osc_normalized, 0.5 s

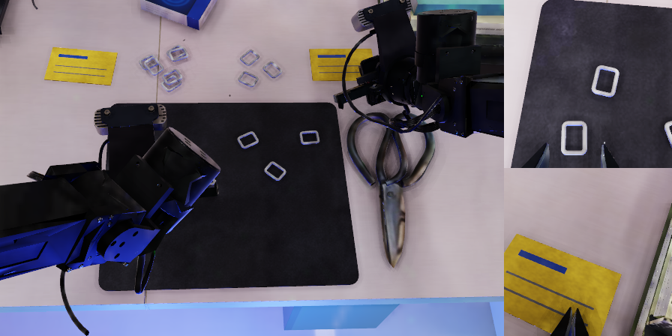R 507 -222 13, 67 28 -69, 38 -93 0, 0. L 328 76 34, 61 7 -79, 10 -100 -1, 32. Camera 4 -7 703, 46 -7 -89, -4 -100 5

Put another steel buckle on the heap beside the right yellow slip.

[-0.001, 0.005, 0.000, 0.001, -0.001, 0.001, 1.00, -0.015, 0.019, -0.026, 0.000, 0.000, 0.000, 0.29]
